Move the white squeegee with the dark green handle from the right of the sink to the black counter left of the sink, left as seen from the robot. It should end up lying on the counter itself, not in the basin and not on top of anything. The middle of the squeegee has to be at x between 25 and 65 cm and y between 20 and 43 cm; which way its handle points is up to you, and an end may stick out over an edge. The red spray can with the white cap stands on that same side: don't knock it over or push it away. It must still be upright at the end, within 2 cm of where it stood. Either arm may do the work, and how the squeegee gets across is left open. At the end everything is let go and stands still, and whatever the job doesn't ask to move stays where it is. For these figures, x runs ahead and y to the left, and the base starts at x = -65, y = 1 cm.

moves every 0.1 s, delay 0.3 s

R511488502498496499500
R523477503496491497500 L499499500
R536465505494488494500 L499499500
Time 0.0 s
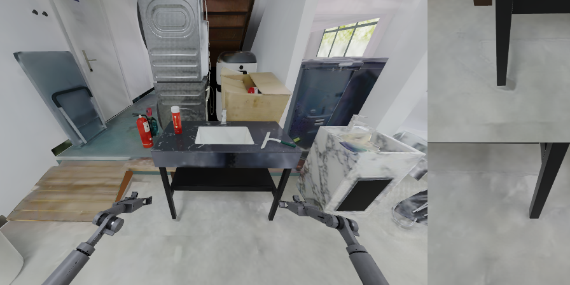C532 R607690388499567574600502500082e611635253 L395685391503564577600499497083e389635254 E500530

R540460505493486494500
R545453505493485494500
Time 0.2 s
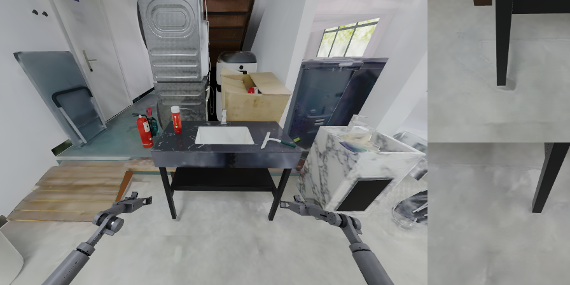C532 R609687388496569572600502503082e617634255 L395685391503564577600499497082e389635254 E500530

R547451502492484493500
R548449500492484492500
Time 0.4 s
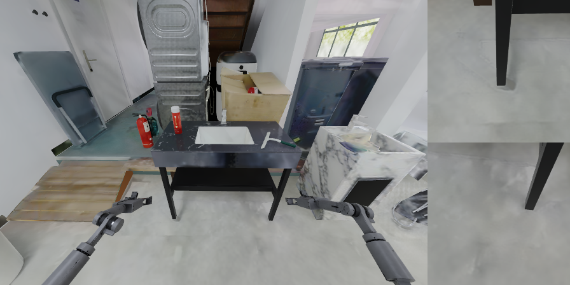C532 R617680388492573568599499513082e629630260 L395685391503564577600499497082e389635254 E500530

R546449498492484493500
R545448495492484493500
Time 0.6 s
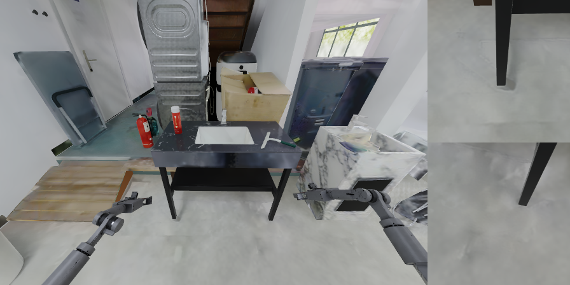C532 R625671389487577562597497524082e644622266 L395685391503564577600499497082e389635254 E500530

R545448493492484493500
R543448490492484494500
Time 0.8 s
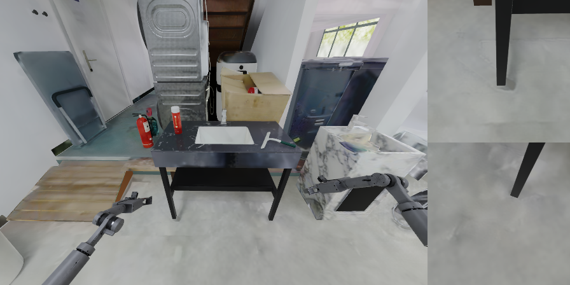C532 R635660388484582555593494536082e656611272 L395685391503564577600499497082e389635254 E500530

R542447488492484494500
R541447485492484493500
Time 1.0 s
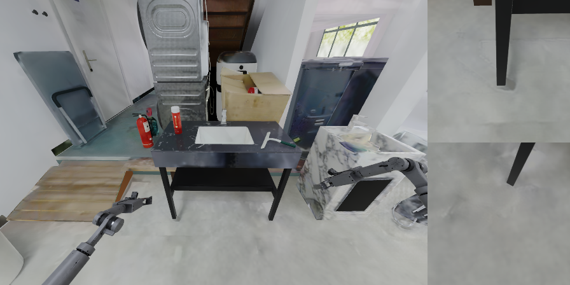C532 R642652387482585550589493545082e663603277 L395685391503564577600499497082e389635254 E500530

R539446483492484493500
R538447481491485494500
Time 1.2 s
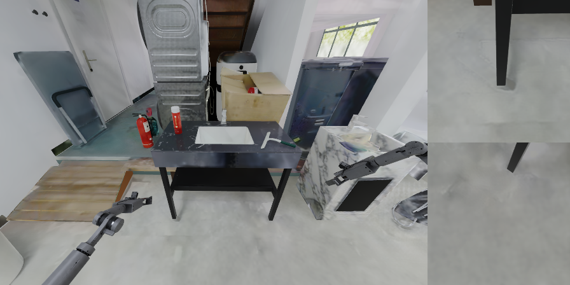C532 R650642385480588542583493556082e670592281 L395685391503564577600499497082e389635254 E500530

R536447479491485494500
R531451478493486494500
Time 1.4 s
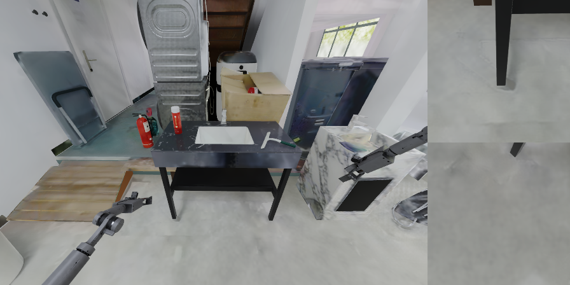C532 R661628380479592532573493568082e675577286 L395685391503564577600499497082e389635254 E500530

R528455479494487495500
R522465482494490496500
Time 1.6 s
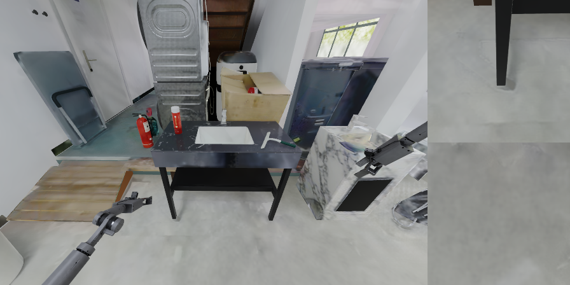C532 R668618376479595523564495577082e677565290 L395685391503564577600499497082e389635254 E500530

R518471485495492496500
R509483492498495498500
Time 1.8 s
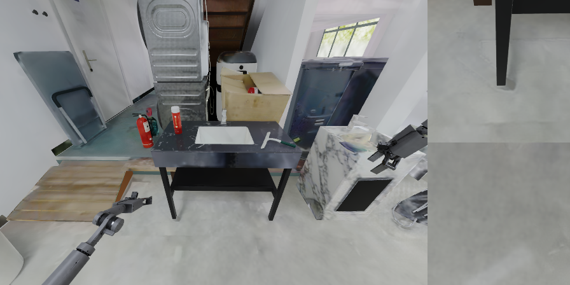C532 R675608371481597516555497583082e678555292 L395685391503564577600499497082e389635254 E500530

R503493498
hold
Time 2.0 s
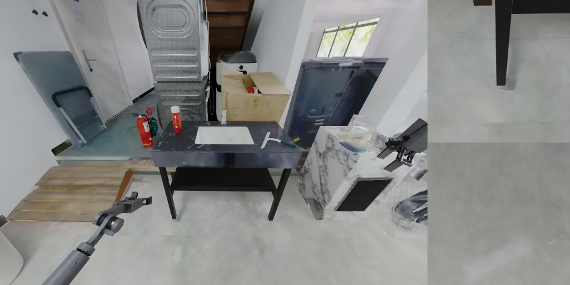C532 R678601368482598511549499587082e678548294 L395685391503564577600499497082e389635254 E500530

hold
B504502499
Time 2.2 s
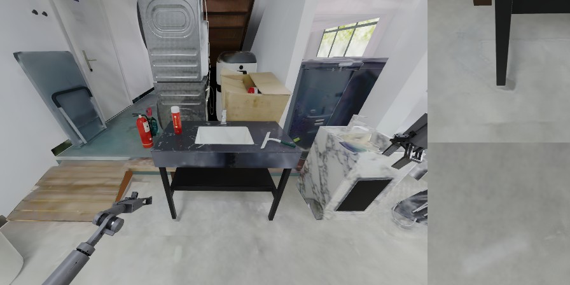C532 R680598367483598510547499588082e678544294 L395685391503564577600499497082e389635254 E500530

B509505499
B513507500
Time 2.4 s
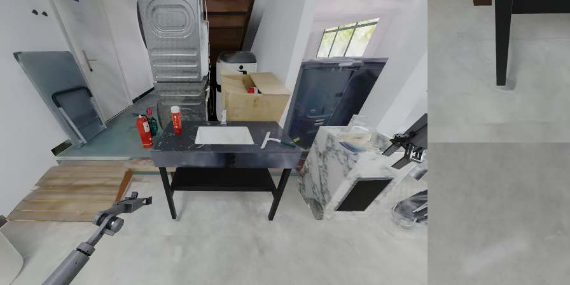C532 R680598367483598510547499588082e678544294 L395685391503564577600499497082e389635254 E500530

B516509500
B516510500
B516510500
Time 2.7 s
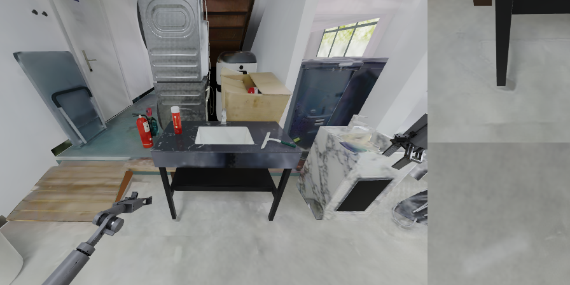C532 R680598366483598509547500588082e678544294 L395685391503564577600499497082e389635254 E500530

B516510500
B516510500
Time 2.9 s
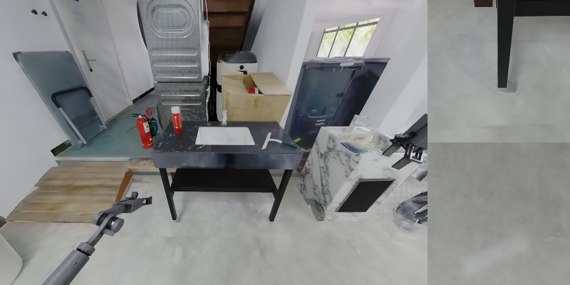C532 R680598366483598509547500588082e678544294 L395685391503564577600499497082e389635254 E500530

B516509500
B516509500
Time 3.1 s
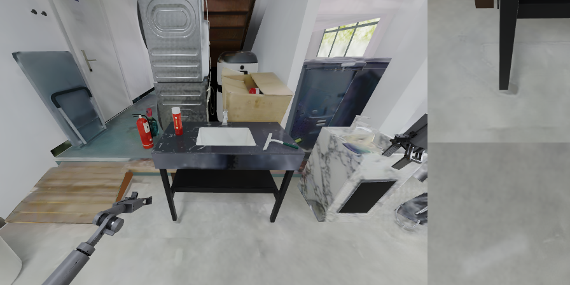C532 R680598366483598509547500588082e678544294 L395685391503564577600499497082e389635254 E500530

B516509500
B516510500
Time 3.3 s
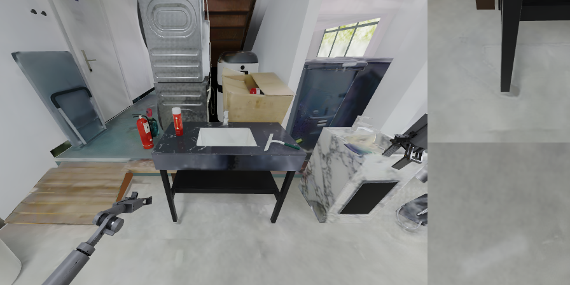C532 R680598366483598509547500588082e678544294 L395685391503564577600499497082e389635254 E500530

B517510500
B517510500
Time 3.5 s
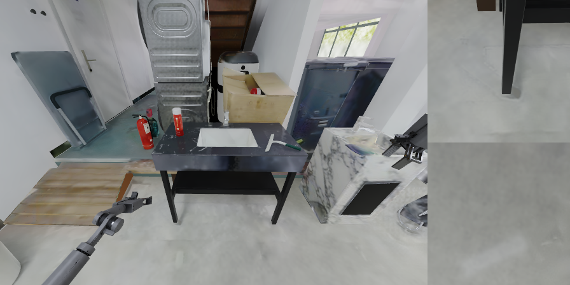C532 R680598366483598509547500588082e678544294 L395685391503564577600499497082e389635254 E500530

B517510500
B516510500
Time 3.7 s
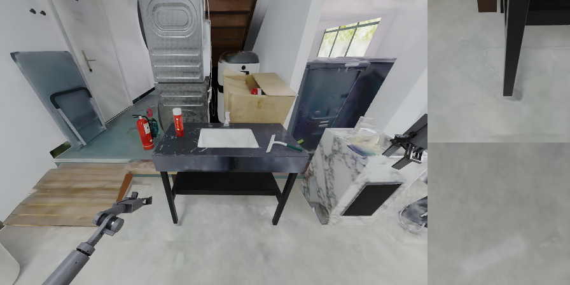C532 R680598366483598509547500588082e678544294 L395685391503564577600499497082e389635254 E500530

B516510500
B516509500
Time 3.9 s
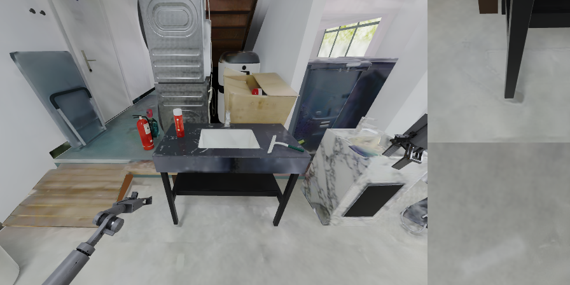C532 R680598366483598509547500588082e678544294 L395685391503564577600499497082e389635254 E500530

B516509500
B516509500
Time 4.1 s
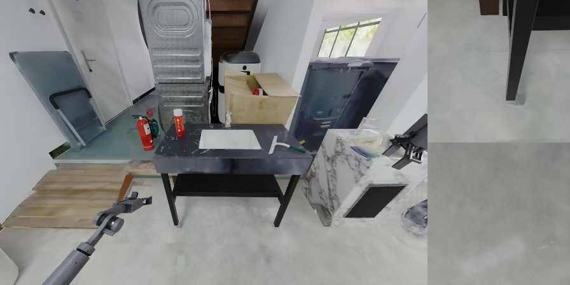C532 R680598366483598509547500588082e678544294 L395685391503564577600499497082e389635254 E500530

B516510500
B516510500
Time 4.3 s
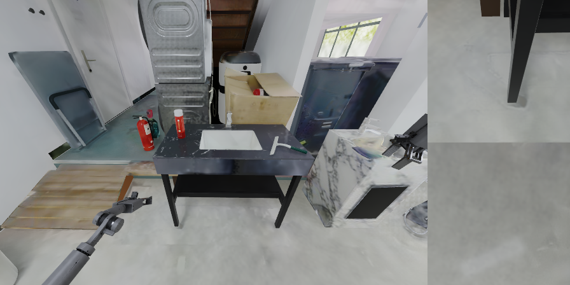C532 R680598366483598509547500588082e678544294 L395685391503564577600499497082e389635254 E500530

B516510500
B516510500
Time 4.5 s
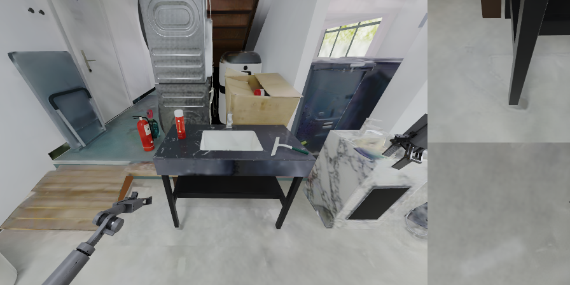C532 R680598366483598509547500588082e678544294 L395685391503564577600499497082e389635254 E500530

B516509500
B516509500
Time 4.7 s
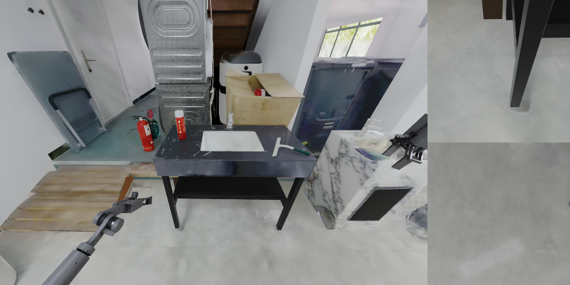C532 R680598366483598509547500588082e678544294 L395685391503564577600499497082e389635254 E500530

B517509500
B517510500
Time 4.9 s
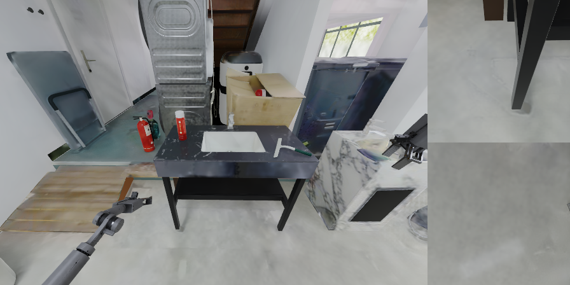C532 R680598366483598509547500588082e678544294 L395685391503564577600499497082e389635254 E500530

B517510500
B516510500
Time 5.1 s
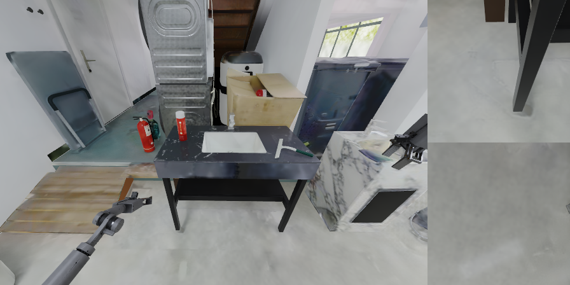C532 R680598366483598509547500588082e678544294 L395685391503564577600499497082e389635254 E500530

B516510500
B516510500
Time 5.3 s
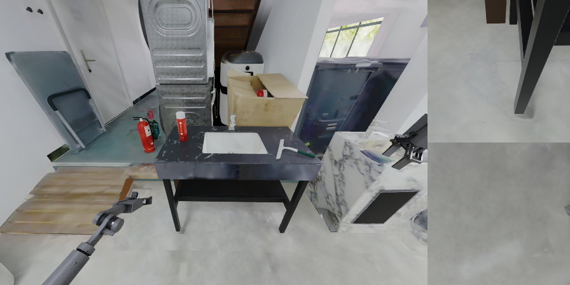C532 R680598366483598509547500588082e678544294 L395685391503564577600499497082e389635254 E500530

B516510500
B516510500
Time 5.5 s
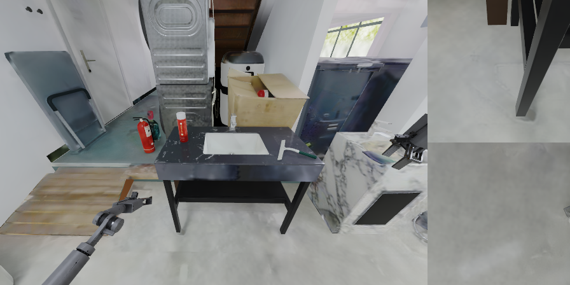C532 R680598366483598509547500588082e678544294 L395685391503564577600499497082e389635254 E500530

B516509500
B516509500
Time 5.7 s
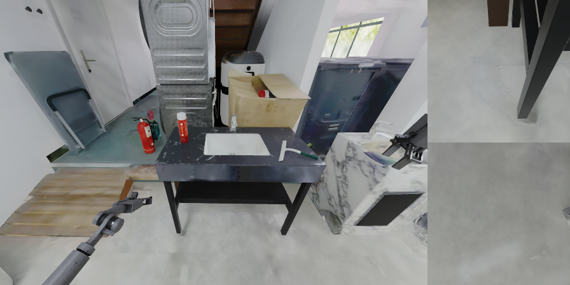C532 R680598366483598509547500588082e678544294 L395685391503564577600499497082e389635254 E500530

B516509500
B516510500
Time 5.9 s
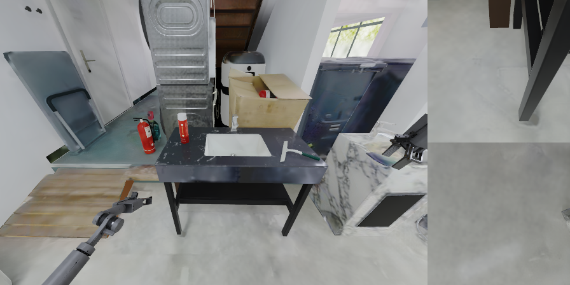C532 R680598366483598509547500588082e678544294 L395685391503564577600499497082e389635254 E500530

B516510500
B517510500
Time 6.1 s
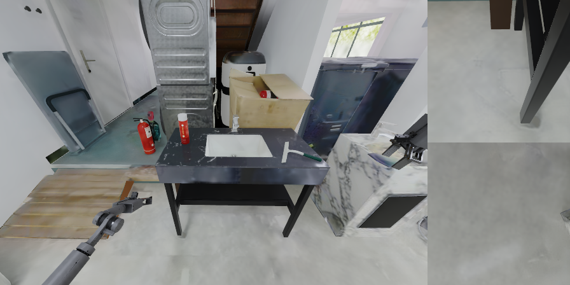C532 R680598366483598509547500588082e678544294 L395685391503564577600499497082e389635254 E500530

B517510500
B517509500
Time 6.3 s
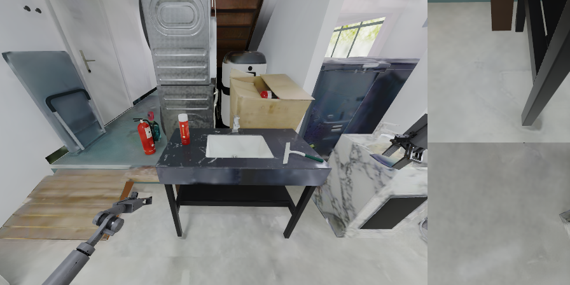C532 R680598366483598509547500588082e678544294 L395685391503564577600499497082e389635254 E500530

B516509500
B516509500
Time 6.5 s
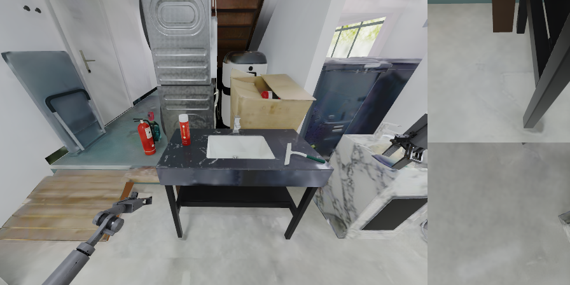C532 R680598366483598509547500588082e678544294 L395685391503564577600499497082e389635254 E500530

B516510500
B516510500
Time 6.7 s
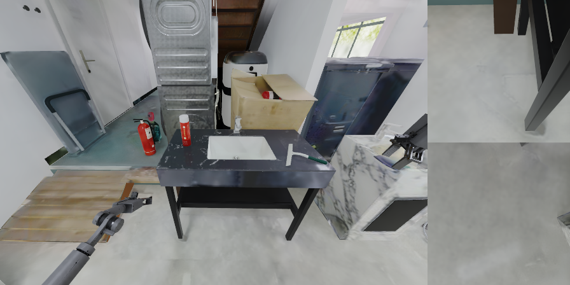C532 R680598366483598509547500588082e678544294 L395685391503564577600499497082e389635254 E500530

B516510500
B516510500
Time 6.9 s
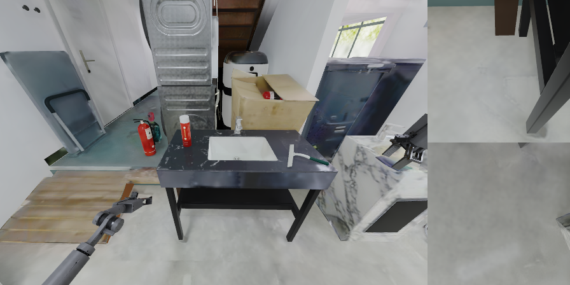C532 R680598366483598509547500588082e678544294 L395685391503564577600499497082e389635254 E500530

B516510500
B516510500
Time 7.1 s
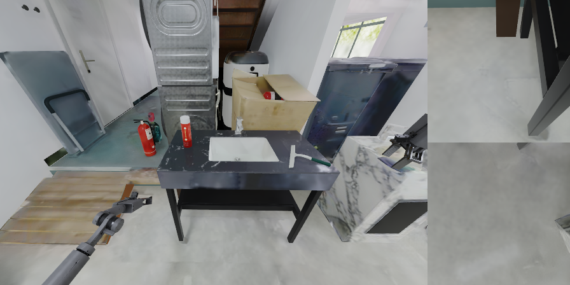C532 R680598366483598509547500588082e678544294 L395685391503564577600499497082e389635254 E500530

B516509500
B517509500
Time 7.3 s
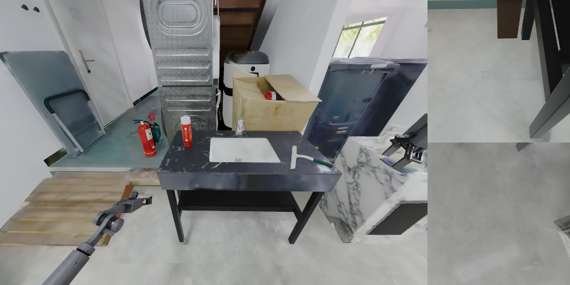C532 R680598366483598509547500588082e678544294 L395685391503564577600499497082e389635254 E500530

B516509500
B517510500
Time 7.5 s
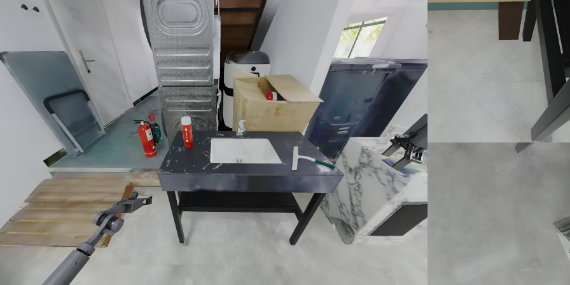C532 R680598366483598509547500588082e678544294 L395685391503564577600499497082e389635254 E500530

B516510500
B516510500
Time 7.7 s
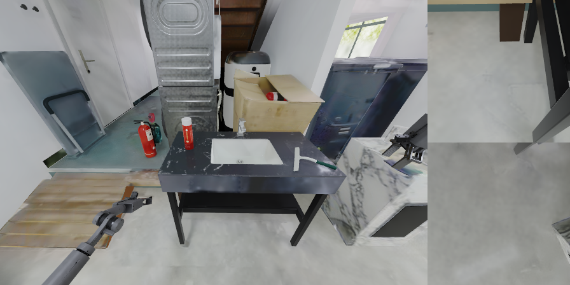C532 R680598366483598509547500588082e678544294 L395685391503564577600499497082e389635254 E500530

B516510500
B516510500
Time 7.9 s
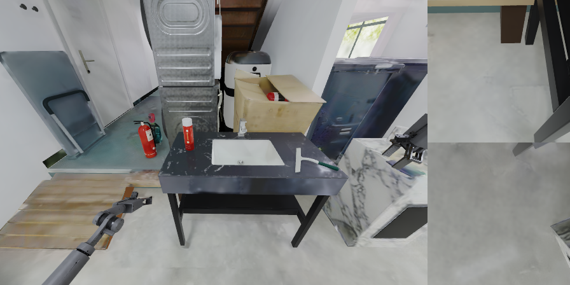C532 R680598366483598509547500588082e678544294 L395685391503564577600499497082e389635254 E500530

B516509500
B517509500
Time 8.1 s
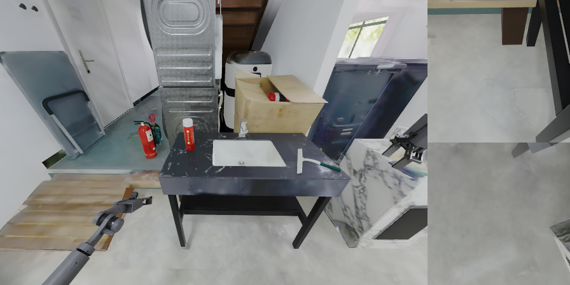C532 R680598366483598509547500588082e678544294 L395685391503564577600499497082e389635254 E500530

B517509500
B517510500
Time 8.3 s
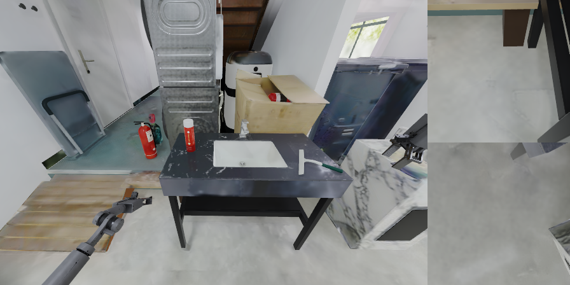C532 R680598366483598509547500588082e678544294 L395685391503564577600499497082e389635254 E500530

B516510500
B516510500
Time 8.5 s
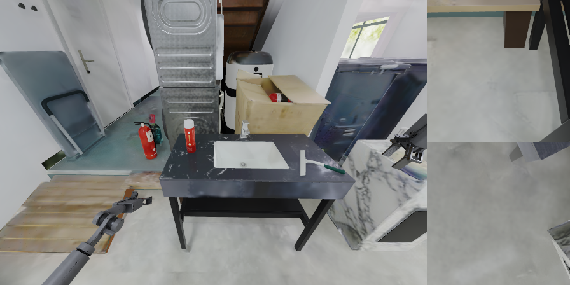C532 R680598366483598509547500588082e678544294 L395685391503564577600499497082e389635254 E500530

B516510500
B516510500
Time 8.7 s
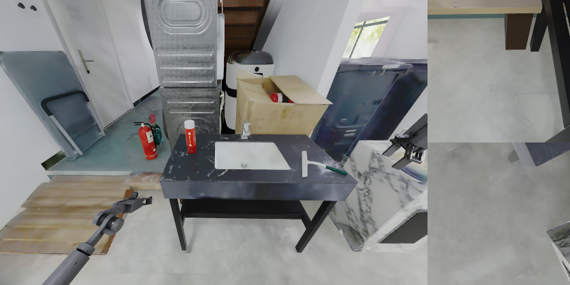C532 R680598366483598509547500588082e678544294 L395685391503564577600499497082e389635254 E500530

B516510500
B516509500
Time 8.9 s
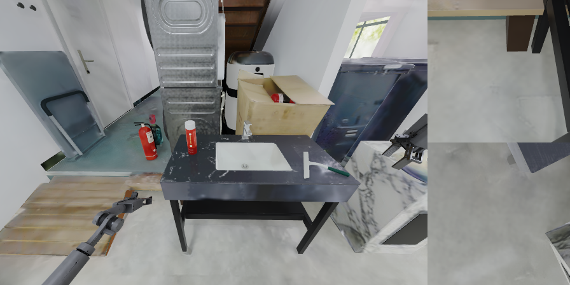C532 R680598366483598509547500588082e678544294 L395685391503564577600499497082e389635254 E500530

B516509500
B516509500
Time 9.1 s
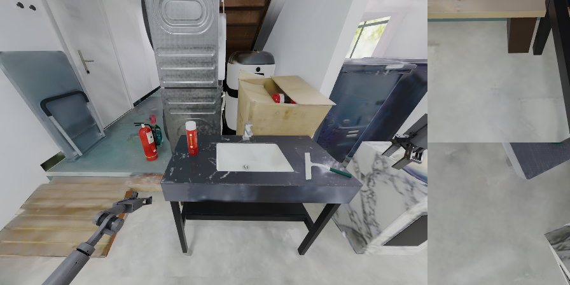C532 R680598366483598509547500588082e678544294 L395685391503564577600499497082e389635254 E500530

B516510500
B516510500
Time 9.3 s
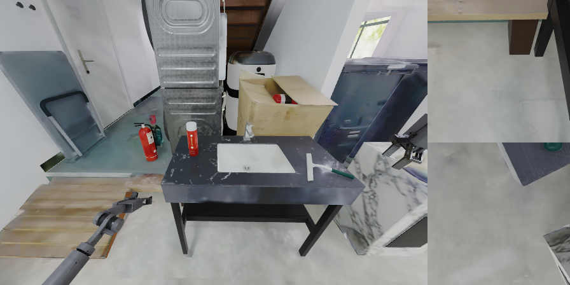C532 R680598366483598509547500588082e678544294 L395685391503564577600499497082e389635254 E500530

B517510500
B517510500
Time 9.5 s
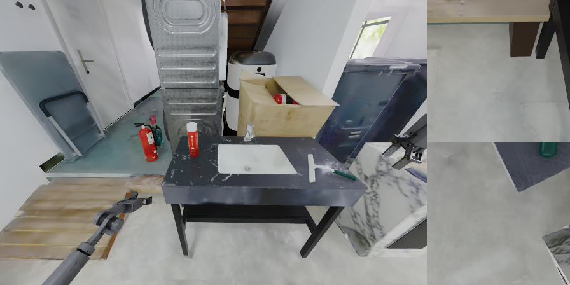C532 R680598366483598509547500588082e678544294 L395685391503564577600499497082e389635254 E500530

B517510500
B516510500
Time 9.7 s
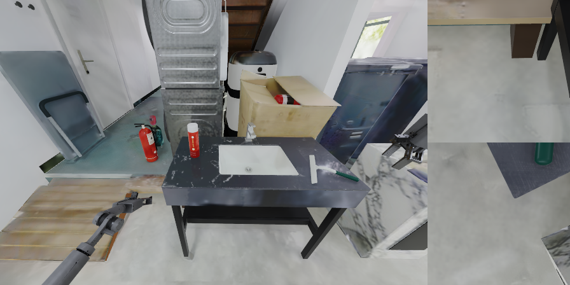C532 R680598366483598509547500588082e678544294 L395685391503564577600499497082e389635254 E500530

B516509500
B516509500
